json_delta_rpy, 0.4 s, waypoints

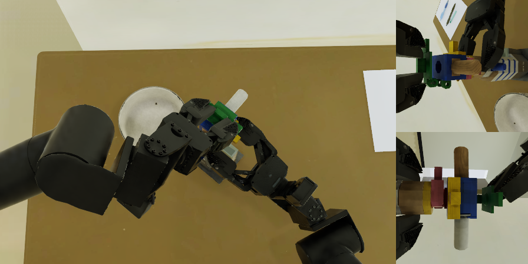R 417 -78 199, 68 69 26, 71 -70 1, 47. L 408 -76 329, 49 -51 -71, 72 70 0, 23. Camera 154 -16 1156, 27 -3 -96, -10 -100 0

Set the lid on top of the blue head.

{"right": {"position": {"x": -0.1, "y": -0.2, "z": 0.0}, "grip": 0.02}, "left": {"position": {"x": -1.0, "y": 1.5, "z": -2.8}, "rotation": {"roll": 0.5, "pitch": 0.4, "yaw": -0.5}, "grip": 0.00}}
